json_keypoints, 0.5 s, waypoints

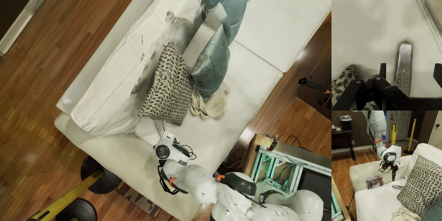R 578 -87 275, -2 -5 -100, 77 64 -5, 69. Camera 612 -204 1658, 2 -5 -100, -95 -32 0
{"arm": {"points": [580.0, -81.4, 394.9, 543.4, -115.4, 277.1, 611.8, -59.1, 273.0]}}

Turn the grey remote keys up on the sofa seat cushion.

{"arm": {"points": [599.6, -90.0, 341.5, 562.7, -123.5, 223.6, 632.7, -69.0, 219.7]}}
